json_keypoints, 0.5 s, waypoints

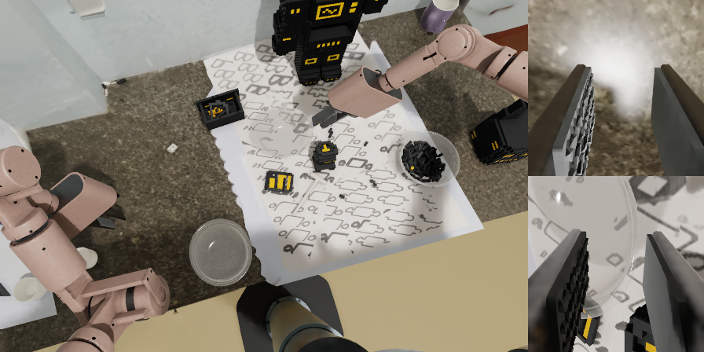R 543 -170 87, 8 61 -79, -10 -78 -61, 23. L 423 370 82, -4 -20 -98, 40 -90 17, 23. Camera 214 64 833, 29 -7 -96, -25 -97 0
{"right": {"points": [534.1, -243.0, 182.1, 545.5, -153.2, 100.5, 541.3, -186.7, 74.2]}, "left": {"points": [428.1, 394.0, 199.6, 432.0, 350.2, 85.9, 414.9, 388.9, 78.5]}}

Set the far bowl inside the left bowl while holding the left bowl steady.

{"right": {"points": [534.1, -243.0, 182.1, 545.6, -152.9, 100.7, 541.2, -187.1, 74.0]}, "left": {"points": [397.3, 361.6, 136.8, 379.0, 277.7, 50.4, 377.1, 312.6, 27.2]}}
